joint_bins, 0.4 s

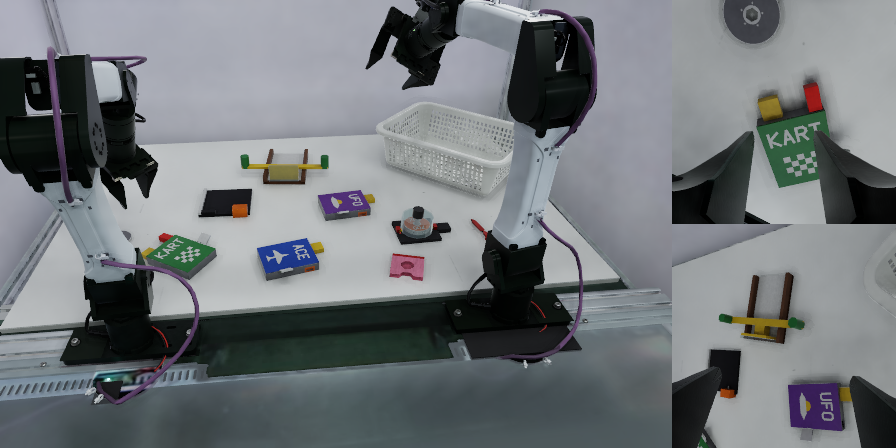R joints 12 91 91 -31 -6 32, 446 -176 290, 81 28 -52, -2 -86 -50, 92. L joints 5 74 58 -51 -13 -38, 269 349 123, 34 26 -90, 70 -71 6, 46. Camera -575 52 607, 82 -9 -56, -11 -99 0

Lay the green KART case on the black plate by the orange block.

128 128 128 128 128 128 255 127 138 111 137 128 112 128
